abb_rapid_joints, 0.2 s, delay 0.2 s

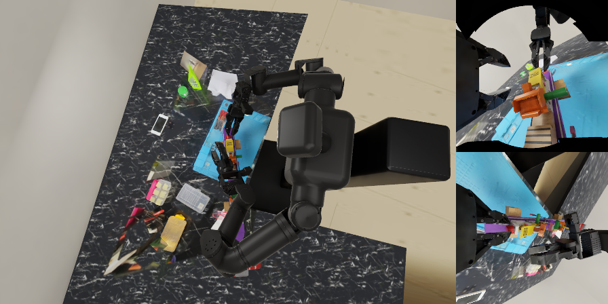R joints 15 -39 6 -113 14 -16 67, 306 -109 102, 8 76 -65, 89 24 39, 21. L joints 95 136 35 -130 -58 49 -3, 358 -11 145, 54 -73 -42, 19 59 -79, 65. Camera 245 211 1259, 4 -19 -98, -98 -21 0
T_ROB_R: MoveAbsJ [14.6,-38.9,6.4,-112.8,14.2,-15.7,67.2], vmax, fine, tool0;
T_ROB_R: g_MoveTo 21.1;
T_ROB_L: MoveAbsJ [95.4,135.6,34.9,-129.9,-57.8,48.6,-3.3], vmax, fine, tool0;
T_ROB_L: g_MoveTo 64.6;

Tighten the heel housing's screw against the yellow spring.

T_ROB_R: MoveAbsJ [7.7,-38.4,11.5,-113.1,11.2,-1.9,77.6], vmax, fine, tool0;
T_ROB_R: g_MoveTo 7.4;
T_ROB_L: g_MoveTo 64.9;
